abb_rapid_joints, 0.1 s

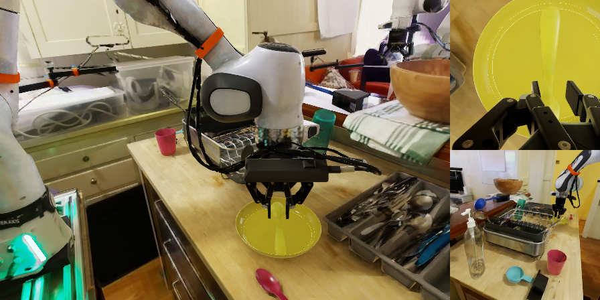R joints -4 22 -26 -124 19 144 -97, 495 -283 44, 3 0 -100, -79 61 -2, 35. Camera 188 -645 427, 41 80 -43, 87 -48 -6
MoveAbsJ [-3.7,22.0,-26.1,-124.0,19.1,144.1,-96.8], vmax, fine, tool0;
g_MoveTo 35.3;

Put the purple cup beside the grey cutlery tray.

MoveAbsJ [-0.1,11.0,-28.2,-134.8,16.2,145.9,-91.1], vmax, fine, tool0;
g_MoveTo 34.6;
